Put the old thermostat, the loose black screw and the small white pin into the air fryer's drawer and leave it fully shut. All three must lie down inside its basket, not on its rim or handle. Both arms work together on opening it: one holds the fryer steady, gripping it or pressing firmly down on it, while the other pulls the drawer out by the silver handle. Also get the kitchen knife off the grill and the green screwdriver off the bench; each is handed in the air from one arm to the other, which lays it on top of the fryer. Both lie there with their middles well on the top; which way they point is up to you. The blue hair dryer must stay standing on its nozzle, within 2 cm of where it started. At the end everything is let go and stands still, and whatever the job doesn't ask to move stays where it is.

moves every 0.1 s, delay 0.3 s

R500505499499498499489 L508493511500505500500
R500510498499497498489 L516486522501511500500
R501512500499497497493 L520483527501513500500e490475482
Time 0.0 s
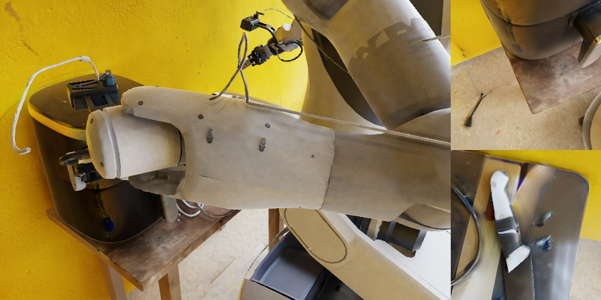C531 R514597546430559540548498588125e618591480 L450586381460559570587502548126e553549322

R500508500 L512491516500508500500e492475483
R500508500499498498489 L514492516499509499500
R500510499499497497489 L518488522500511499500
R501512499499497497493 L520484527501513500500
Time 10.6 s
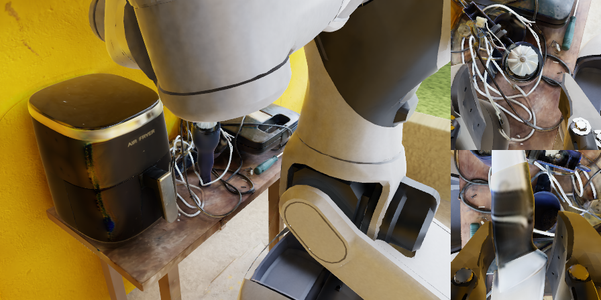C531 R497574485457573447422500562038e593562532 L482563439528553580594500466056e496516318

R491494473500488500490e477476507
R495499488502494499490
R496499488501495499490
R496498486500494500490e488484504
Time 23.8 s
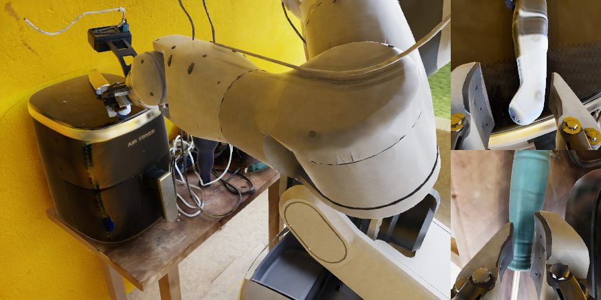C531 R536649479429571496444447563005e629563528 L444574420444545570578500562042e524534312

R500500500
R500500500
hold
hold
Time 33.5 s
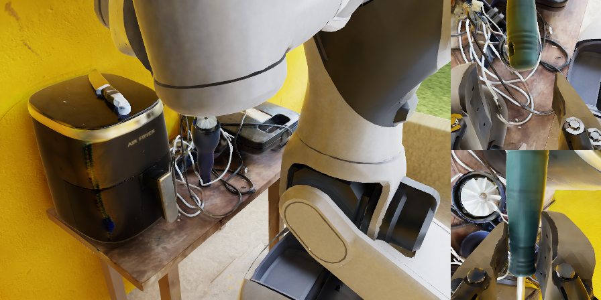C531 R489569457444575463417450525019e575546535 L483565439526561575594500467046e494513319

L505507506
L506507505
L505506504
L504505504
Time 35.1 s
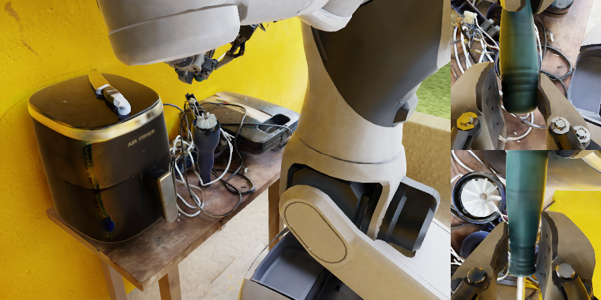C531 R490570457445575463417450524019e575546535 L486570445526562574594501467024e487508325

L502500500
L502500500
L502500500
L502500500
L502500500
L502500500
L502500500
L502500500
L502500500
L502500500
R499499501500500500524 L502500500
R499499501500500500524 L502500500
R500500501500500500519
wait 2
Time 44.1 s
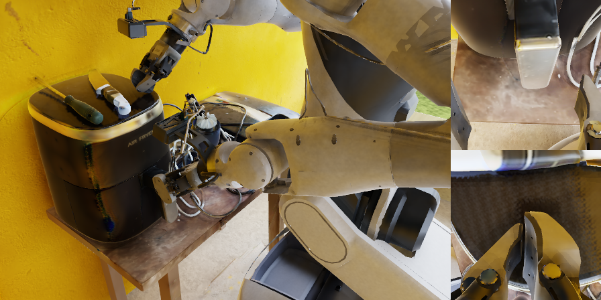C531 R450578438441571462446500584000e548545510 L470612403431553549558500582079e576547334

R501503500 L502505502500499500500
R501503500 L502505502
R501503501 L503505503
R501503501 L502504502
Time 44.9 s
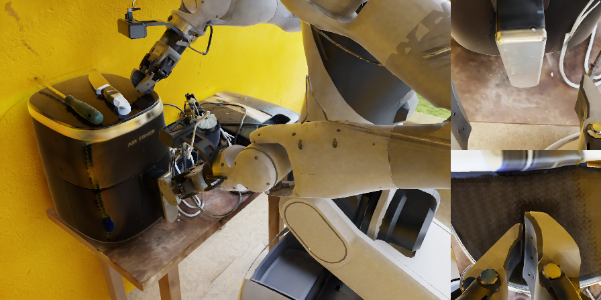C531 R450578438440571462446500584000e549545510 L472615405430553548557500582079e576550337

R501503501
R501503501
R501503501
R501503501
R501503501 L495510505500499500491
R501504501 L490517509500499500491
R501504501 L490515512501500500494
R501504501 L490511510500501500488
R501505501 L490508508500501500489
R501505501 L491506507500500500493
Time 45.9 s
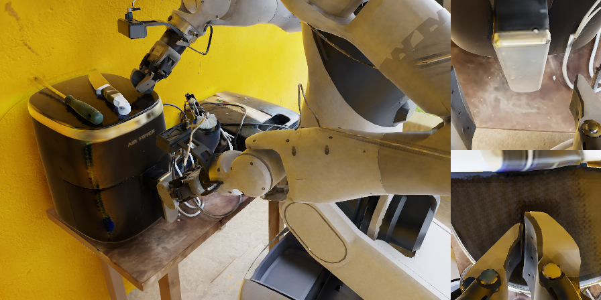C531 R450578438440571462446500584000e549545510 L468620408430553548556500583069e574554339

R501505501 L494505506
R501505501 L495504506
R501505501 L496504505
R501505501 L496503504
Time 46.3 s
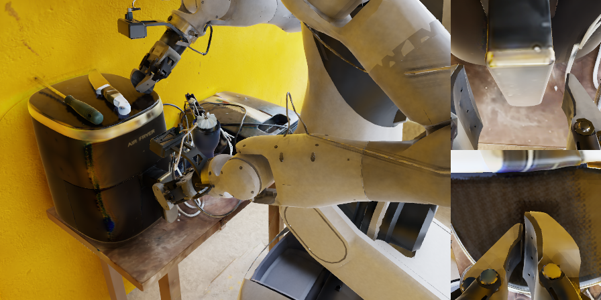C531 R450578438440571462446500584000e549545510 L466623409430553548556500583060e571557340

R501505501 L496503504
R501505501 L497502503
R501506501 L499501502500501500460
R501507501 L500500501500501500460
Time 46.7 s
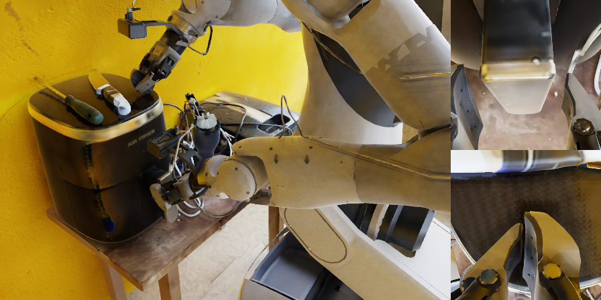C531 R450578438440571462446500584000e549545510 L464624411430553548556500583060e569559341

R501507501 L500500501500500501460
R502508502 L500499501500500501460
R502508502 L500499501500500500460
R502509502 L500500501500500500460
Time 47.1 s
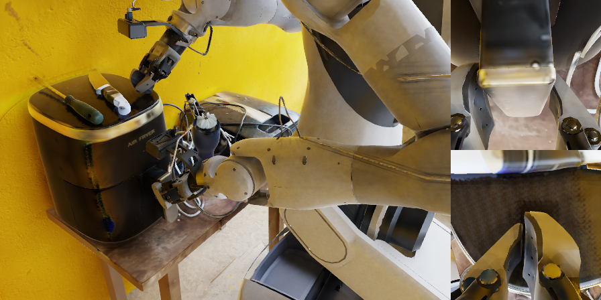C531 R450578438440570462446500584000e549545510 L464624411430553548557500582042e569560341

R502509502
R502509502
R502509502
R502509502
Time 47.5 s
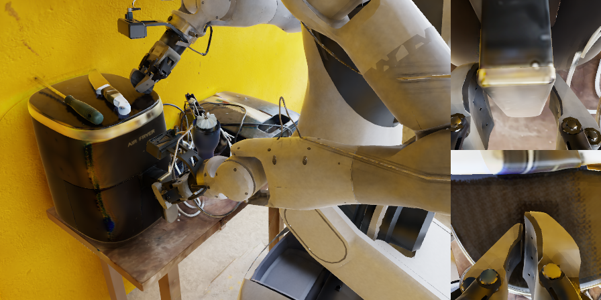C531 R450578438440570462446499584000e549545510 L464624411430553548556500583042e570559341

R502509502
R502509502
R502509502
R502509502
R502509502 L512500492
R502509502 L524500484
R502509502 L528500481
R502509502 L529500480
R502509502 L531500479
R502509502 L529500481
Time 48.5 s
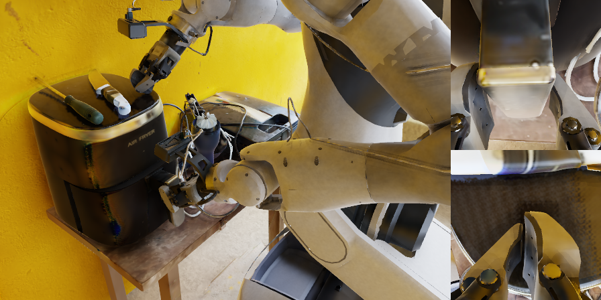C531 R450578438440570462446499584000e549545510 L472624405430552548556500583042e575552339

R502509502 L528500481
R502509502 L529500481
R502509502 L527500482
R502509502 L517500489
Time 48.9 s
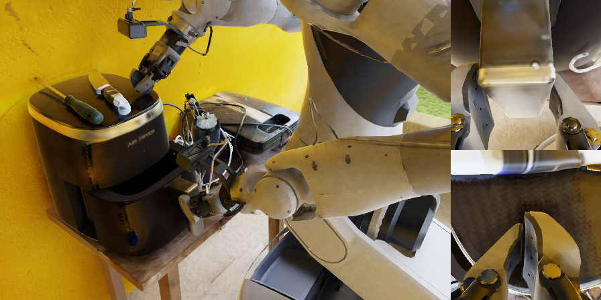C531 R450578438440570462446499584000e549545510 L483624398430552548556500583042e581542336

R502509502 L514500491
R502509502 L514500491
R502509502 L514500491e510489505
R502509502 L512500492e509491506
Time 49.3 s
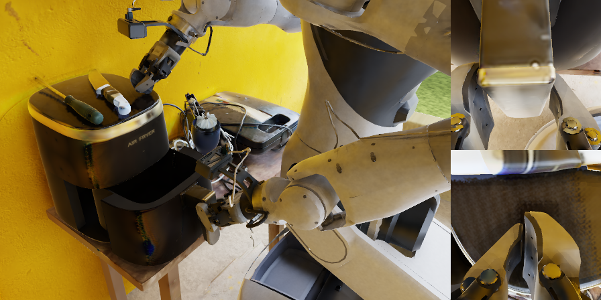C531 R450578438440570462446499584000e549545510 L489624393430552548556500583042e584536336

R502509502 L510500494
R502509502 L508500495
R502509502 L507500496
R502509502 L506500496
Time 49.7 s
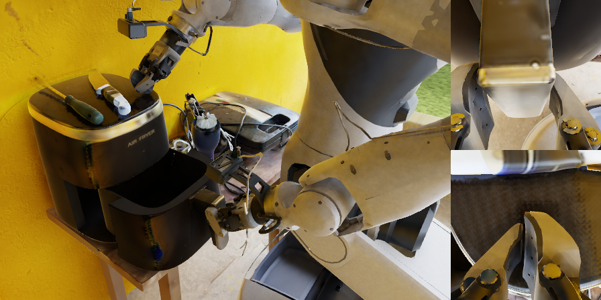C531 R450578438440570462446499584000e549545510 L494624390430553548556500583042e586533337

R502509502 L506500497
R502509502 L506500497e507496507
R502509502 L506500496e507496508
R502509502 L505500497
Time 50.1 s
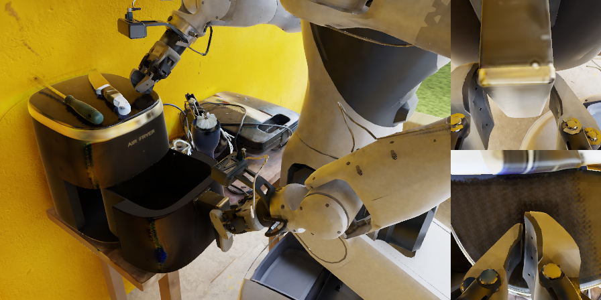C531 R450578438440570462446499584000e549545510 L496624389430553548556500583042e587531337

R502509502 L503500499
R502509502
R502509502
R502509502
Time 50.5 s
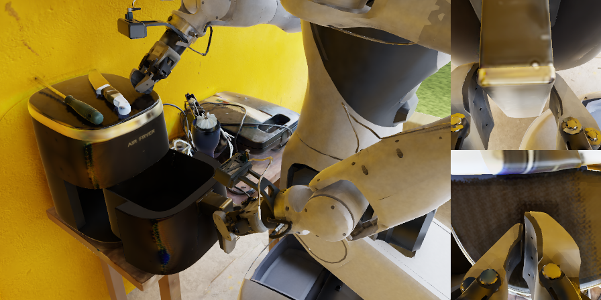C531 R450578438440570462446499584000e549545510 L497624388430553548556500583042e589530338

R502509502
R502509502
R502509502
R502509502
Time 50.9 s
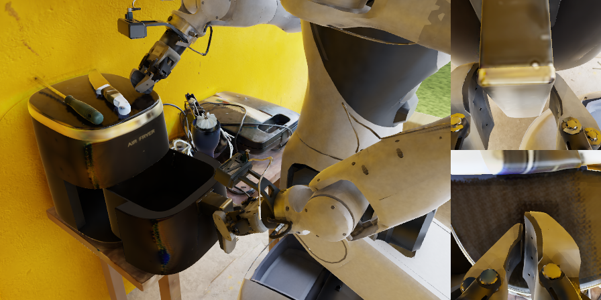C531 R450578438440570462446499584000e549545511 L497624388430553548556500583042e589530338

R511488502
R520468502
R526470505501497499514
R531488508502495499507
R534502512502495497500
R521501506501497499500e511506511
R520502506501497499505e511506510
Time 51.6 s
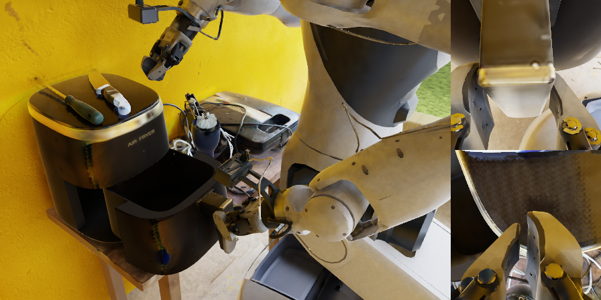C531 R460571440444573462444499583009e551543515 L497624388430553548556500583042e589530338

R529505508502496497505
R534507511502495497500
R521503506501496499500
R522505507502497498505
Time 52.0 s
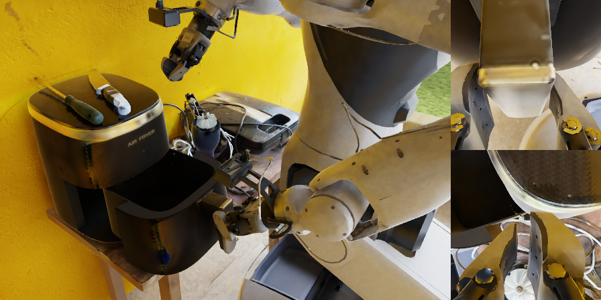C531 R473574444449577461438499579009e557545522 L497624388430553548556500583042e589530338

R530507509502496497505
R534508511502495497500
R521505507502497498500e512492513
R521506506502497498505e511490513
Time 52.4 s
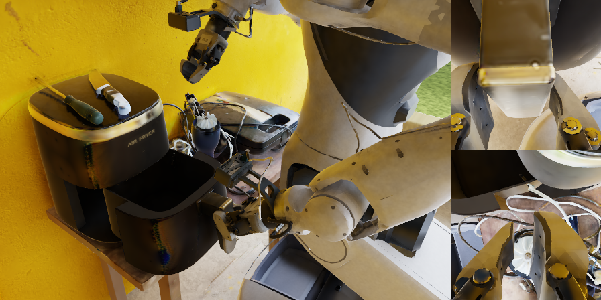C531 R482576447453579461435499576013e563545526 L497624388430553548556500583042e589530338

R528508510503495497505
R534511512504494496500
R521506507502497498500
R518510507503496498500
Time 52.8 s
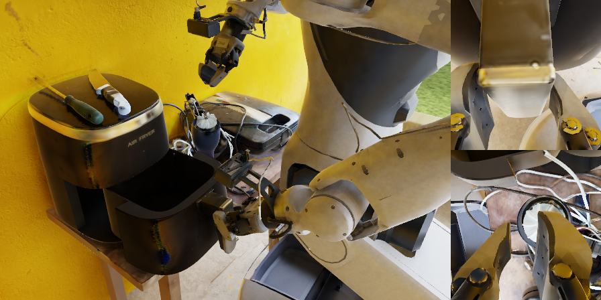C531 R492580450459582461430500572018e569544532 L497624388430553548556500583042e589530339

R523517510505494496500e511490510
R527522512506493495500e512489511
R517513509504496498500
R514516508505496497500
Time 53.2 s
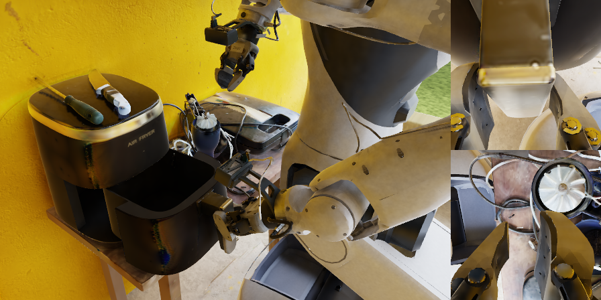C531 R503586455467587463424499566018e574543536 L497624388430553548556500583042e589530339

R515524510508493496500
R517529512509492495500
R510517508505496497500e500490503
R510518508505496497500e498489503
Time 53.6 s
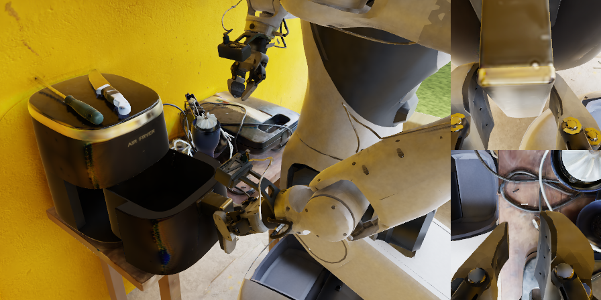C531 R509593458473591468420498559018e577541537 L497624388430553548556500583042e589530339

R512525512508494496500
R515532512509493494500
R514532510508492495500
R513532510508492495500
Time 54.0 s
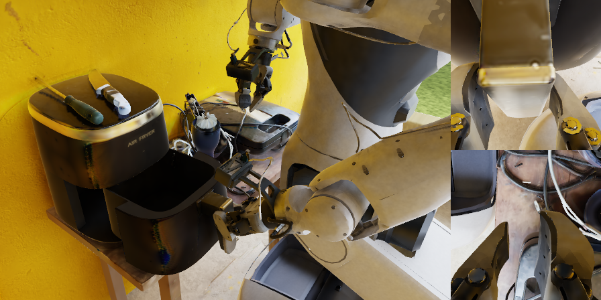C531 R515604462482595476414497551018e576540537 L497624388430553548556500583042e589530339

R513532511508493494500e489496496
R508519506505496497500e490491498
R501520508505497498500
R497528509506495497500
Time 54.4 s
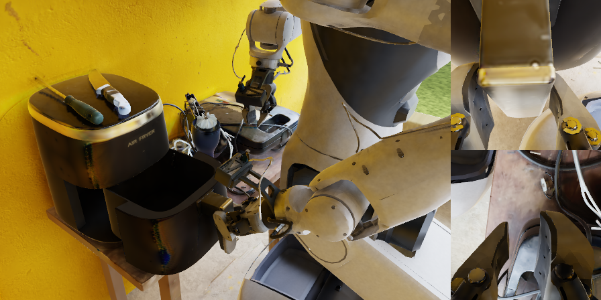C531 R520616466491598484409498542018e573540536 L497624388430553548556500583042e589530339

R498535509507495496500
R499522505504497498500
R497521504503497498505
R491528506504497498505e485504488
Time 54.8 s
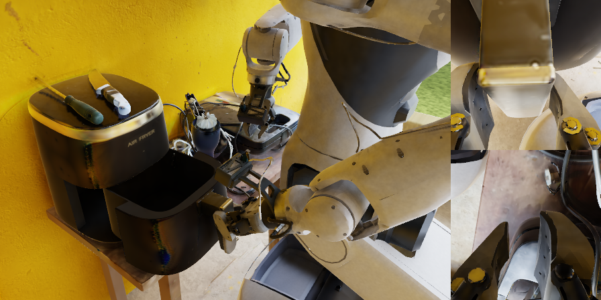C531 R520628470496600493407499536018e568541533 L497624388430553548556500583042e589530339

R491532507505497497500e484506485
R494521507504498498500
R497517503
R498518501
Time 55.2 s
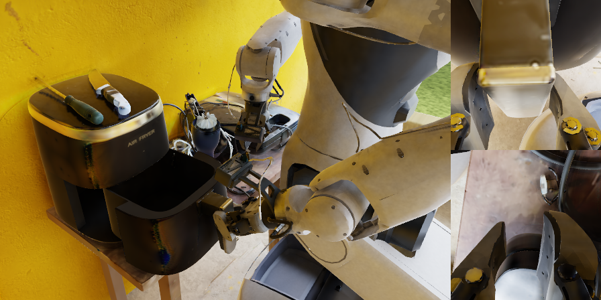C531 R517638472499600498405500532023e565543529 L497624388430553548556500583042e589530339

R499517500501499499500
R499513500
R498510499
R499509500
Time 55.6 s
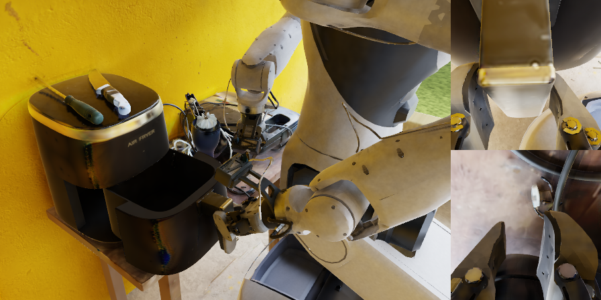C531 R517645473500600499405500531023e563546526 L497624388430553548556500583042e589530339

R499507500
R499506500
R499506500
R499507499
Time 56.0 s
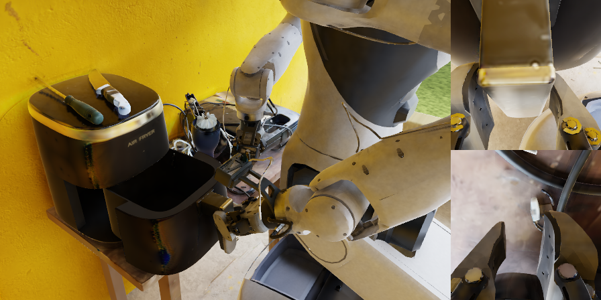C531 R516649473500600500405500531023e562548524 L497624388430553548556500583042e589530339

R499504500
hold
hold
hold
